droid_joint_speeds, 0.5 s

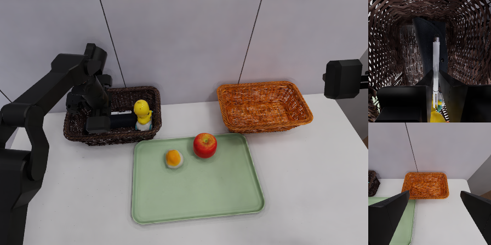R joints -1 70 73 -44 -1 0, 354 -332 364, 76 0 -65, -1 -100 0, 85. L joints -11 148 134 -63 -2 -100, 540 225 91, 22 -1 -98, 98 -1 22, 6. Camera 54 25 667, 59 -6 -80, -11 -99 0

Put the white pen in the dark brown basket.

[0.00, 0.00, 0.00, 0.00, 0.00, 0.00, 0.01, 0.00, 0.05, -0.01, 0.06, 0.00, 0.00, 0.99]
